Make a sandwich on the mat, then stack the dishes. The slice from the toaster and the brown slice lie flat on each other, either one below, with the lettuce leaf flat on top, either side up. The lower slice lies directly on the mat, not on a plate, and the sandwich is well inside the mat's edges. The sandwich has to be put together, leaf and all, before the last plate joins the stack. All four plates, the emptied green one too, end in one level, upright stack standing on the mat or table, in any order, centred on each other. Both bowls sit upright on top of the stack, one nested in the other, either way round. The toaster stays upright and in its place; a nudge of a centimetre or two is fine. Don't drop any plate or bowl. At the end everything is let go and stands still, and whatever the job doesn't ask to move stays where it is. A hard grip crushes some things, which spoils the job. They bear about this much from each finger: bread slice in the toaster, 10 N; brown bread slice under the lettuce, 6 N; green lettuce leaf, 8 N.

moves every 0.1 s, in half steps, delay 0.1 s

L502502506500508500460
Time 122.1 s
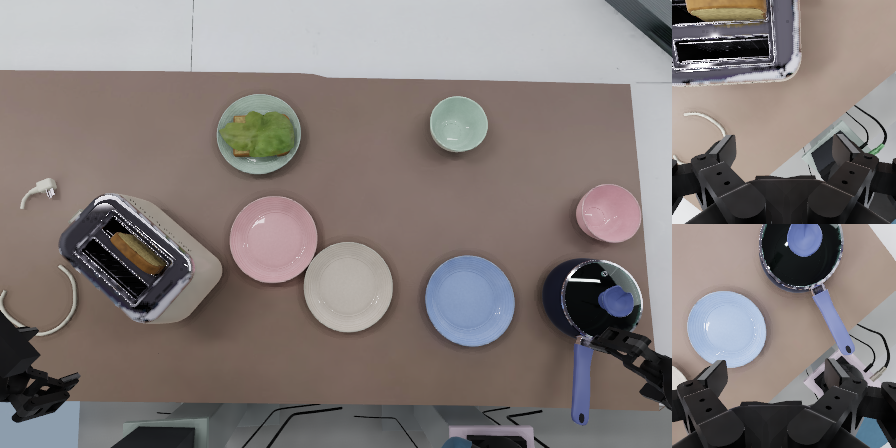C581 R602641220501600500571499430085 L398642223501600499573499432085

L504506514500514500460
L509514532500534500460
L513522544500550500473
L520528565500576500488
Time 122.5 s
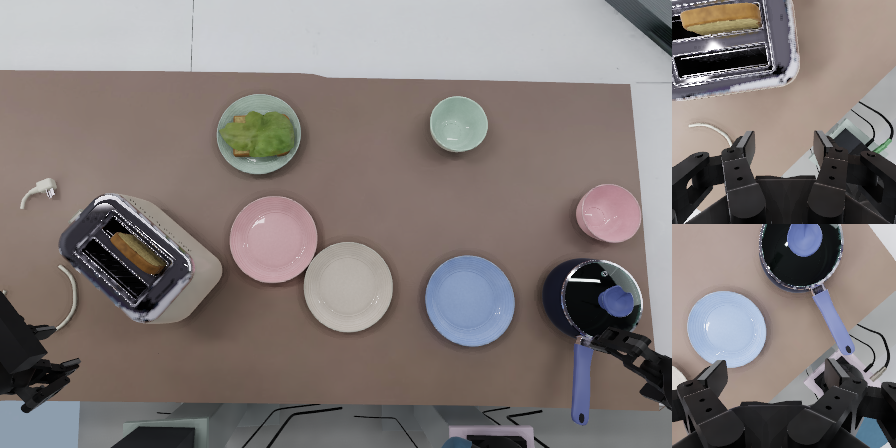C581 R602641220501600500571499430085 L399643227501600499563499423047

L524530579500590500500
L529524597502604500500
L531516601502608500500
L529516601502606502500
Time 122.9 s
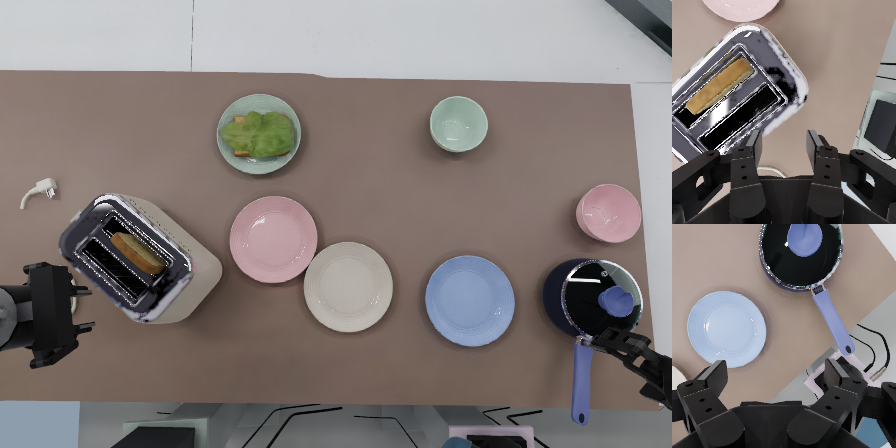C581 R602641220501600500571499430085 L405648244501600500502500400040

L527522595500602502500
L522526577500584502500
L520524563500570500500
L511518540500544500500
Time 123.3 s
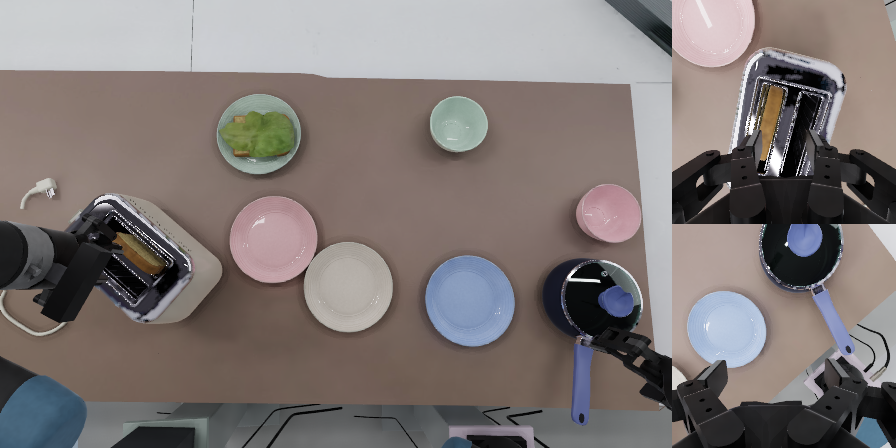C581 R602641220501600500571499430085 L409651258500600500452500412040

L507512528500530500500
L502506512498512500500
L500504506
L498504500
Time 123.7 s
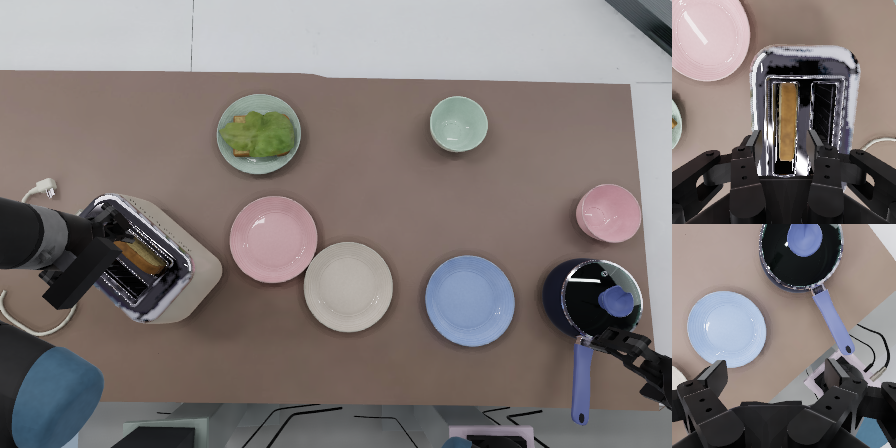C581 R602641220501600500571499430085 L410652263500600500437500422040

L498504500
L498504498
L498504498
hold
hold
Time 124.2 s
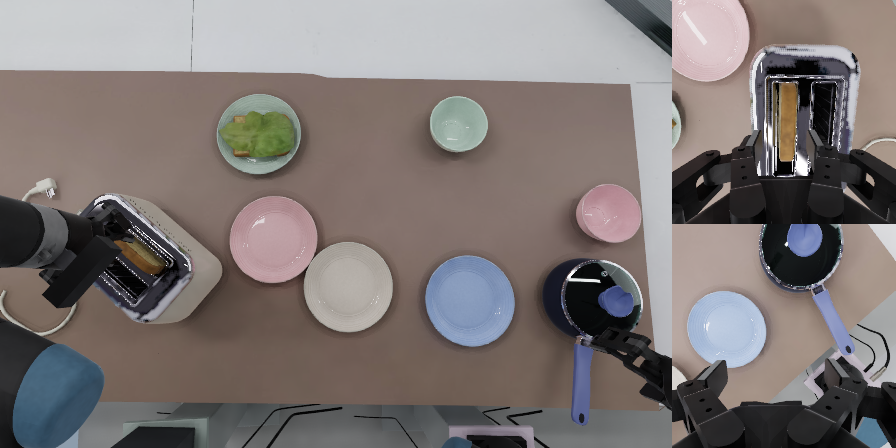C581 R602641220501600500571499430085 L410653263500600500437500422040

hold
L498512498
L498524498500502502500
L496542496
L496554496502504500500
L496556496
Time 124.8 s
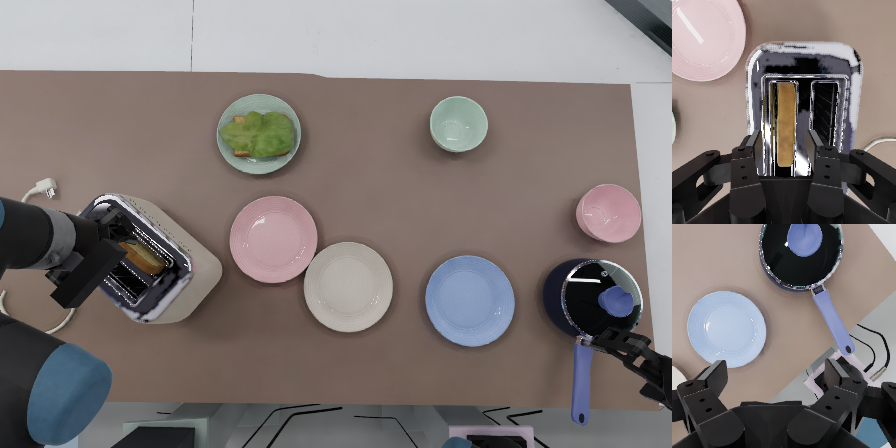C581 R602641220501600500571499430085 L410658262500600500437500423040

L498552498
L500540500
L500534500
L500520500
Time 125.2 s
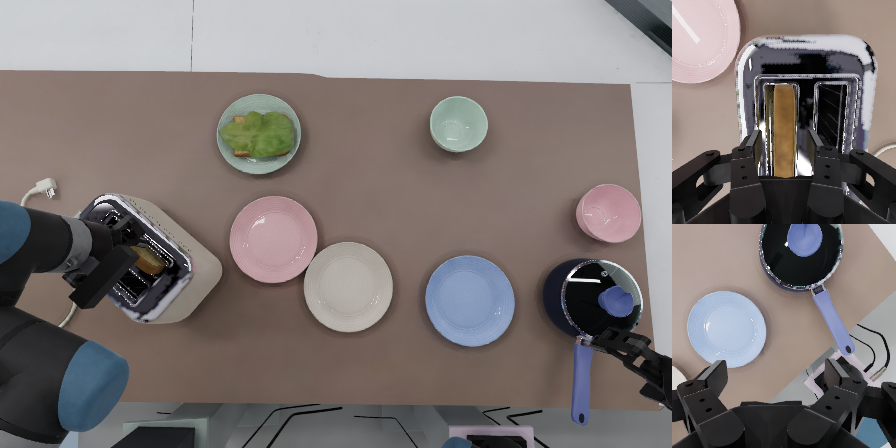C581 R602641220501600500571499430085 L409666262500600501436500423040

L500510500
L502504500498500500477
L500504500498500500477
L500502500500500500480
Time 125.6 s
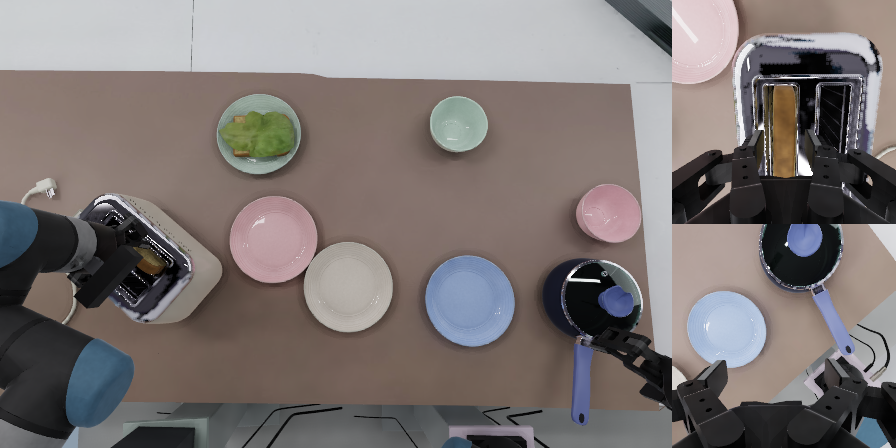C581 R602641220501600500571499430085 L409668262500600500436500423030

L500500500502500500495
hold
hold
hold
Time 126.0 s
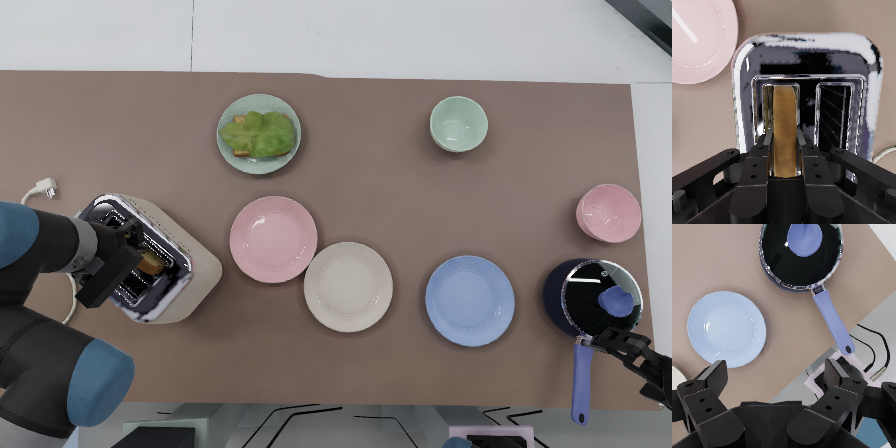C581 R602641220501600500571499430085 L409668262500600500436500423017

hold
L502486500
L500474500
L500440502
L500418502
L502396502
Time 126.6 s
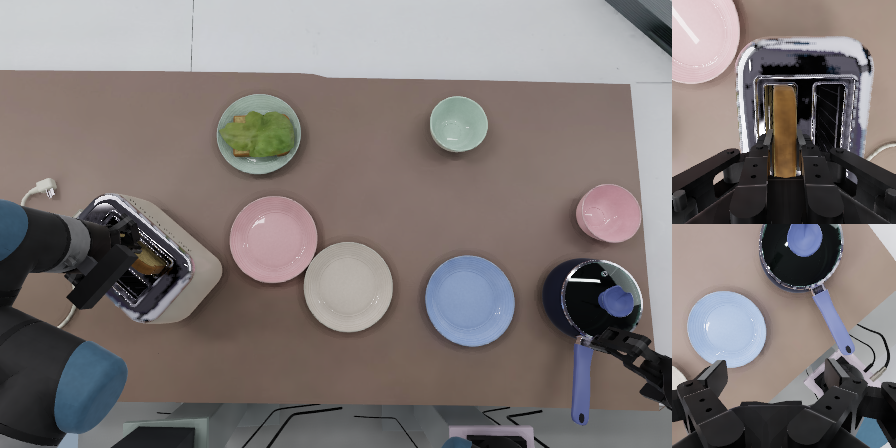C581 R602641220501600500571499430085 L409662262500600500436500423017

L500392500
L500390502
L500392502500498500500
L504418502496494500500
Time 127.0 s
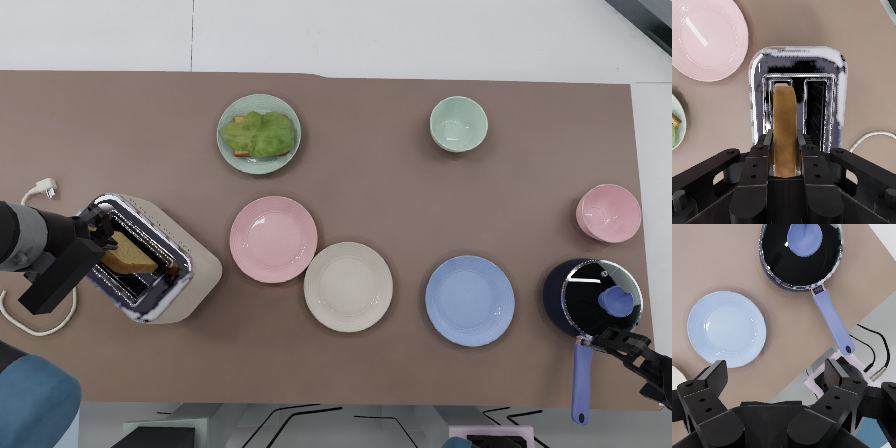C581 R602641220501600500571499430085 L409643262500600500436500423017

L508442502494488500500
L526472509490484500500
L544486515490482498500
L581496528484474498500
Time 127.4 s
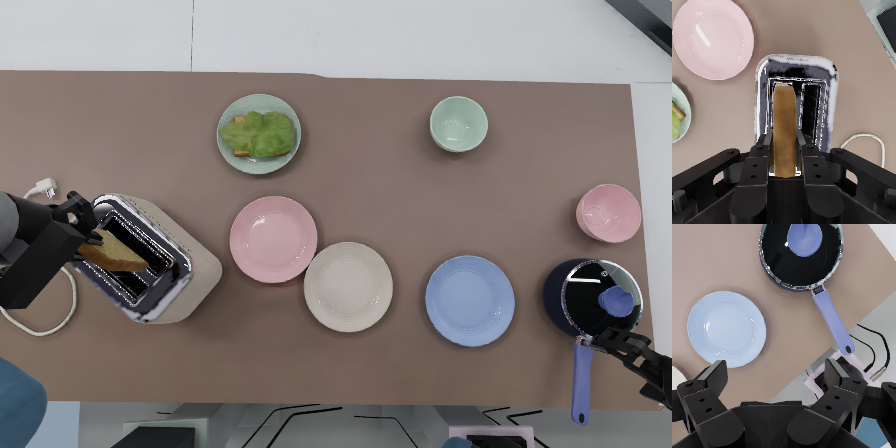C581 R602641220501600500571499430085 L412634263500600495442496419017

L605498535480466499500
L631506544476458499500
L641516546474454499500
L644538548472452499500
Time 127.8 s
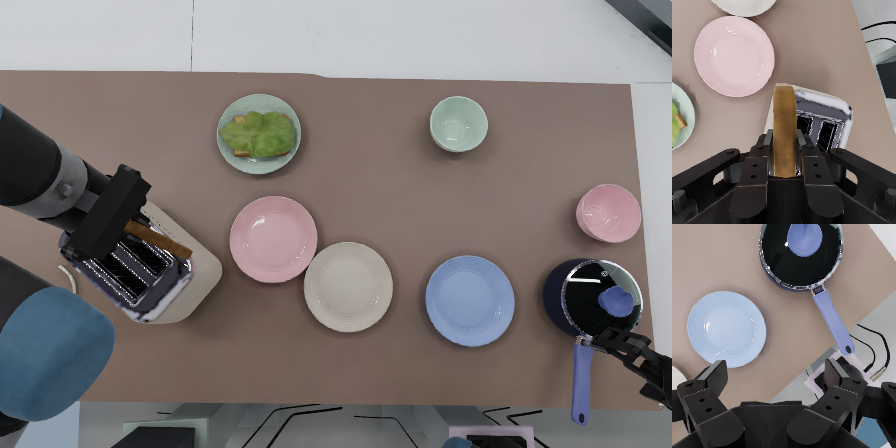C581 R602641220501600500571499430085 L435634270504598481464484408017

L641552546470450499500
L631572542470452497500
L629580540470452497500
L623588540472454499500
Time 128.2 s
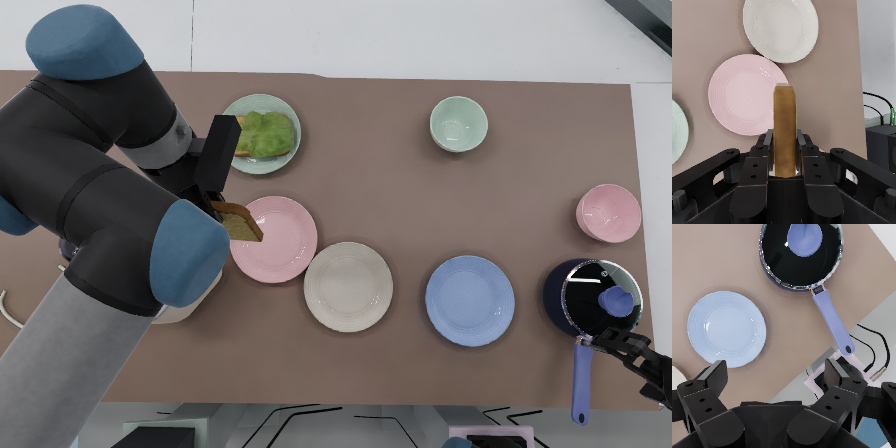C581 R602641220501600500571499430085 L456644277512594467490468406017

L625588542472454499500
L623588542472454499500
L625590542472452497500
L625590540472452499500
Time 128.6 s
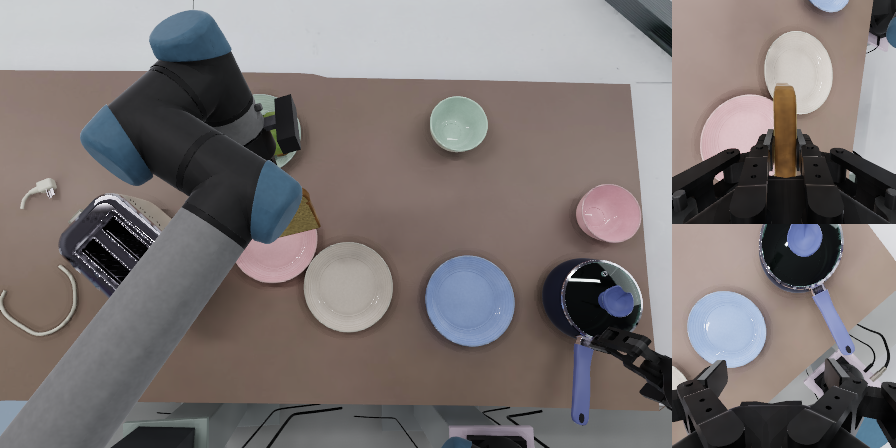C581 R602641220501600500571499430085 L479660284525586456516452414017

L625590540472452499500
L623588542472454499500
L623588542472454499500
L609578537476460499500
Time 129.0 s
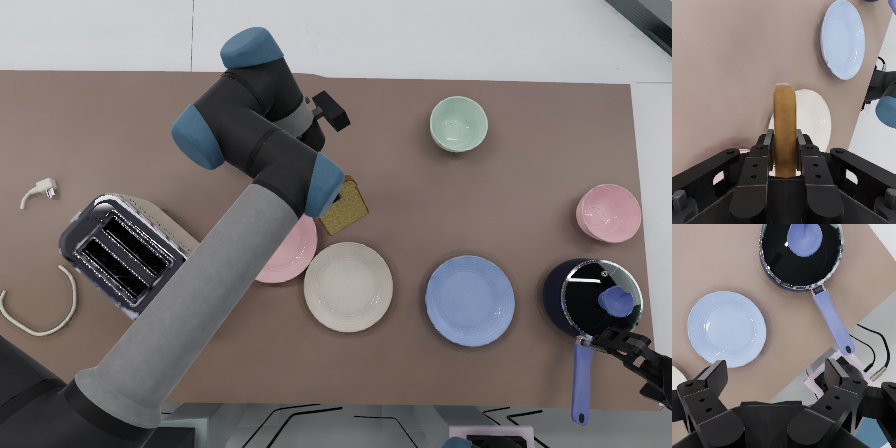C581 R602641220501600500571499430085 L501676292540578451539438432017

L595568531478464499500
L563546520486476498500
L542532515490484498500
L518514505496494500500
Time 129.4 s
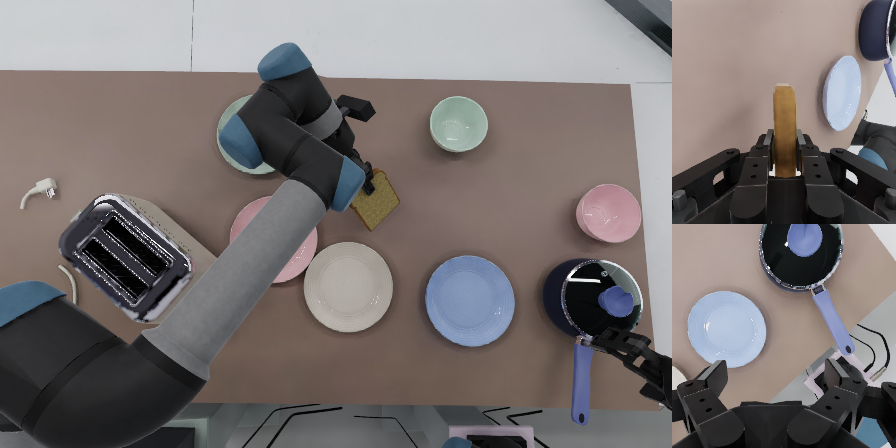C581 R602641220501600500571499430085 L516687297550571451551430450017

L510508504
hold
hold
hold
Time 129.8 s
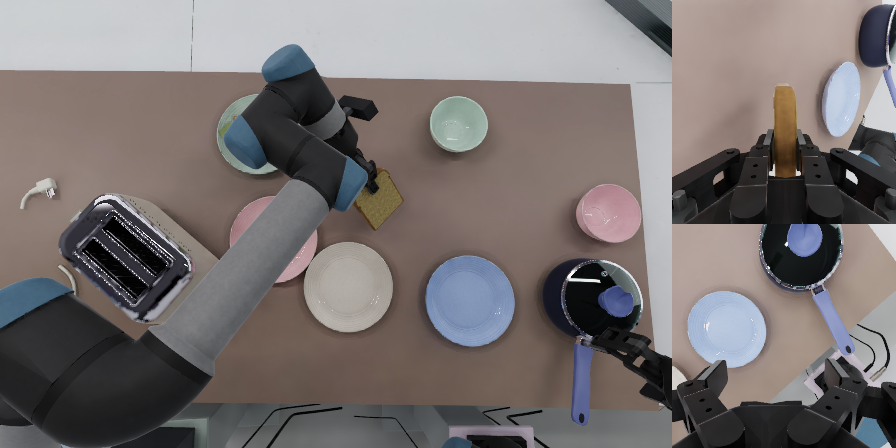C581 R602641220501600500571499430085 L518688297551571451552429452017

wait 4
L500514500
L500528500
L500546498
L500556498
L500550498
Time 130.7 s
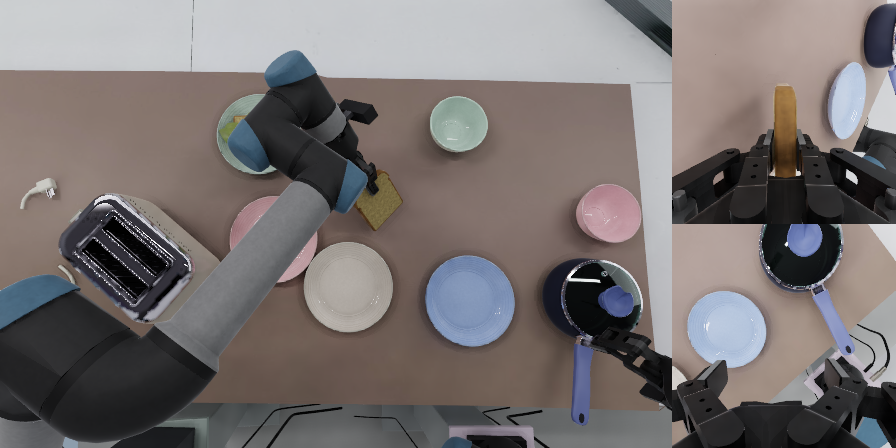C581 R602641220501600500571499430085 L518693297551571451552430452017

L500540498
L492524504500500500526
L486520508500500500526
L480522515500500500524
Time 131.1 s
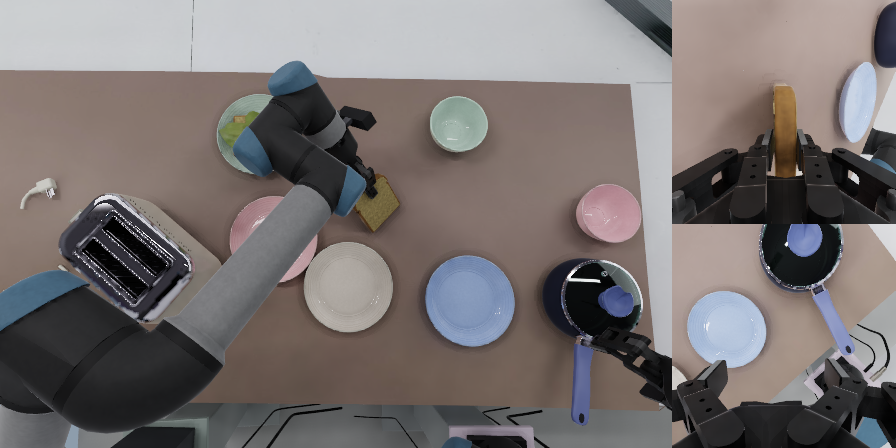C581 R602641220501600500571499430085 L518699298551571452552430452026

L480528517500500500512
L479534519
L479534519
L477532521
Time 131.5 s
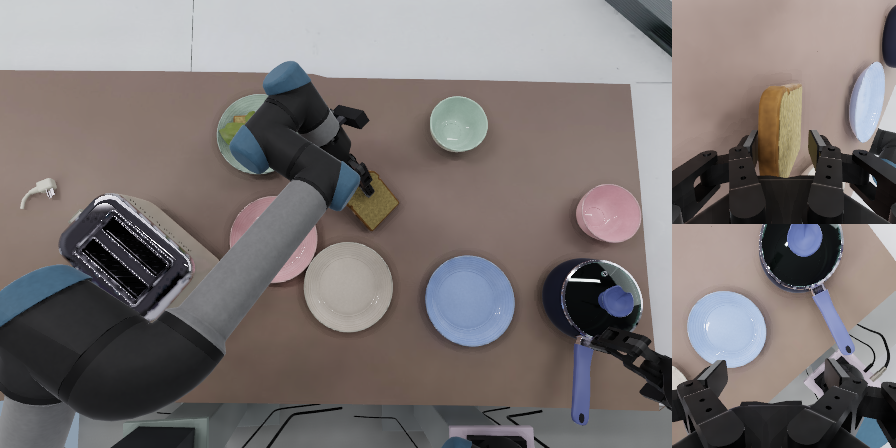C581 R602641220501600500571499430085 L515704300551571451552429452044

L475530523
L471520525
L469512527
L471502527
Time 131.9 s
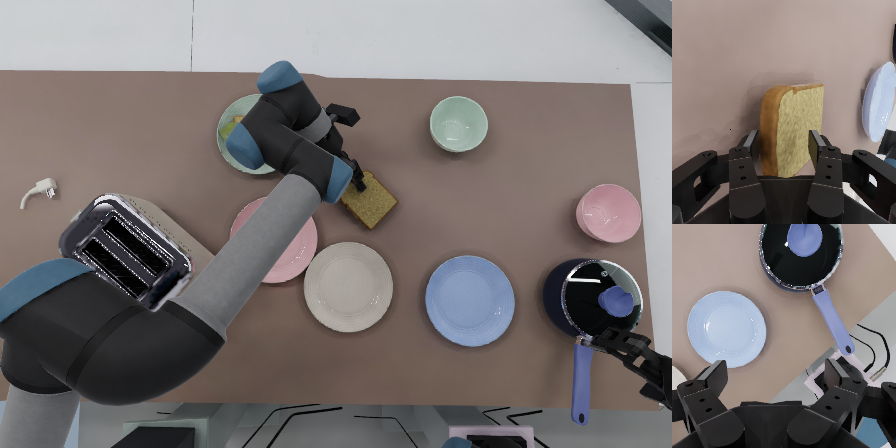C581 R602641220501600500571499430085 L511709304551571451552429452044

L473502525
L482500515
L490502506
L496502502
